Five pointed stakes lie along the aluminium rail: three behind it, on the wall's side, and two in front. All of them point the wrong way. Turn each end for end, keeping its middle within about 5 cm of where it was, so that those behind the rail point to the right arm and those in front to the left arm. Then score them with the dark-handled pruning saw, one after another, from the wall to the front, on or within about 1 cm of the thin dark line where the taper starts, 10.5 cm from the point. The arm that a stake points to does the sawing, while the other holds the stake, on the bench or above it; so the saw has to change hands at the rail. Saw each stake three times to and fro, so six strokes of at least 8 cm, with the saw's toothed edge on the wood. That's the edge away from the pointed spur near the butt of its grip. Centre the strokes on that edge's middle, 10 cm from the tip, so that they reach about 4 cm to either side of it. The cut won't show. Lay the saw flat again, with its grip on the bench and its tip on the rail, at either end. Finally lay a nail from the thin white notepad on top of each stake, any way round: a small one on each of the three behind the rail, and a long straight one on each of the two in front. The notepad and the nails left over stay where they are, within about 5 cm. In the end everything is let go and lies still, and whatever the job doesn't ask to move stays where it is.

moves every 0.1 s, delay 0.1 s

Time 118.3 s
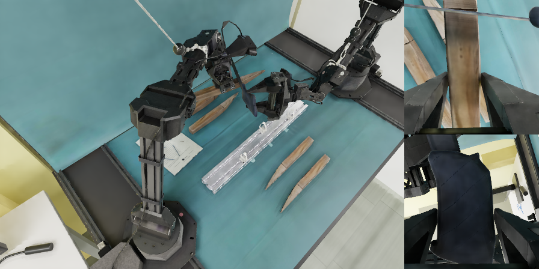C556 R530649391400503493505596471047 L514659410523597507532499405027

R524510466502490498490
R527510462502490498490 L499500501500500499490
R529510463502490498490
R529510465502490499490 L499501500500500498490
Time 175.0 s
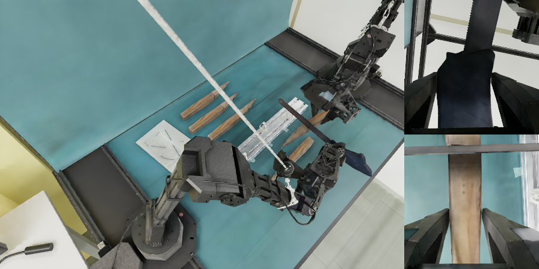C556 R585658376489599493445500583027 L591652350563508577490402519045

L489508526500494502490
R500501501500500501490 L498507507500499502490
L506507490500502501490
R500500500499500502490 L513507472500506501490
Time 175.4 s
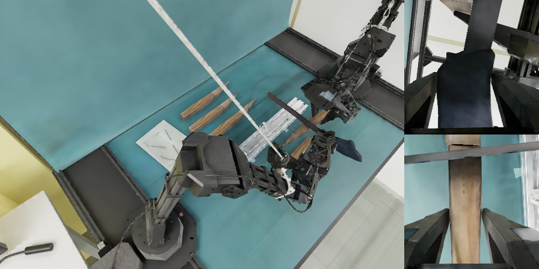C556 R585658376489599492445500583027 L587652358558509581489402518045

L518507460500509501490
L519506455500511501490
R499500500499500501490 L518507454500511502490
L516508455500510502490
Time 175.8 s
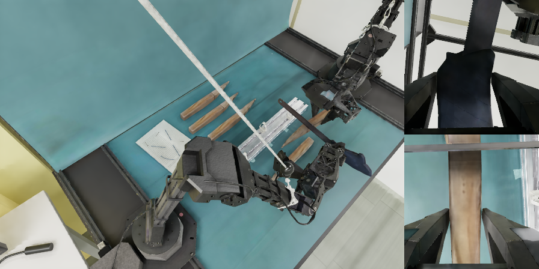C556 R585658376488599492445500583027 L592652347565508575490402519045

R500500500499500502490 L514508456500510502490
L512507461500509502490
L509508467500507502490
L503508488500503502490
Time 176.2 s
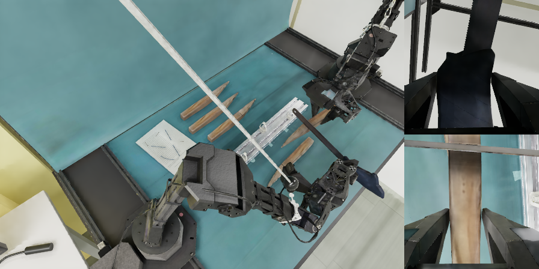C556 R585658376486599491445500583027 L597652334572508569492402520045

R499499500499500501490 L499508504500499502490
L494508523500495502490
L489508536499492502490
R500500500499500501490 L487507542499491502490
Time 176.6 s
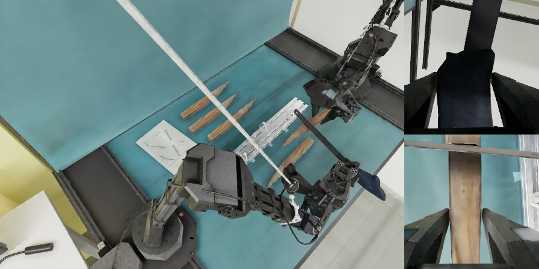C556 R584658376486598490445500583027 L596652335572508569492402520045

L486508541499491502490
R500500500499500502490 L485507539499491502490
L484507538499491502490
L486507532500492502490
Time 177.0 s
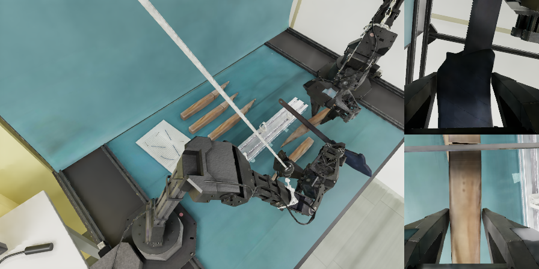C556 R584658376484598490445500584027 L591652350563509577490402519045

L488506526500494501490
L497506507500498501490
R500500500499500501490 L505507491500502502490
L512507473500506502490
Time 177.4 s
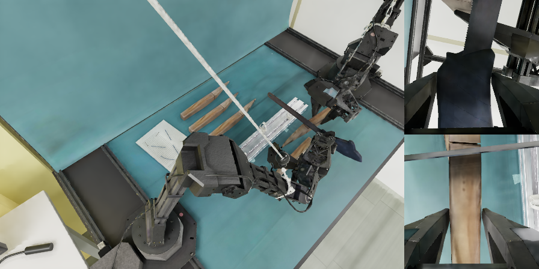C556 R584658376483598489445500583027 L588652358558509581489402518045

R500500500499500502490 L517506461500509502490
L519507455500510502490
L517507454500510502490
R500499500499500501490 L516507454500510502490
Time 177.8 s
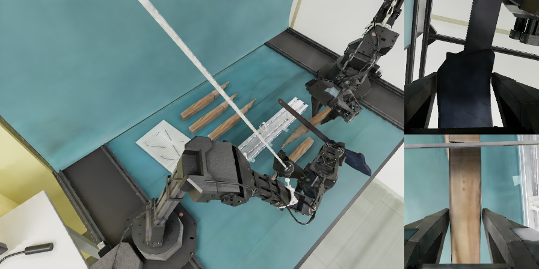C556 R585658376482598488445500583027 L592652347565509575490402519045

L514507456500510502490
R499500500499500502490 L512507461500509502490
L509507467500507502490
L504507487500503501490
